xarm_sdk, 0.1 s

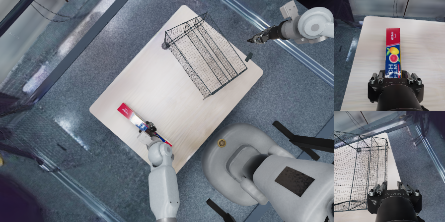R 502 -403 215, 37 8 -93, -24 -96 -18, 32. L 623 230 24, 50 -6 -86, 0 -100 8, 50. Camera 547 120 1168, 3 -3 -100, -75 -66 0
right.set_servo_cartesian([502.4, -402.6, 215.0, -169.2, -19.4, -17.5])
right.set_gripper_position(273)
left.set_servo_cartesian([623.5, 229.9, 23.7, 174.9, -29.7, 2.8])
left.set_gripper_position(419)

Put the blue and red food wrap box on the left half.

right.set_servo_cartesian([502.3, -402.7, 214.9, -169.2, -19.4, -17.5])
right.set_gripper_position(278)
left.set_servo_cartesian([624.4, 231.7, 19.6, 175.3, -29.8, 2.7])
left.set_gripper_position(75)
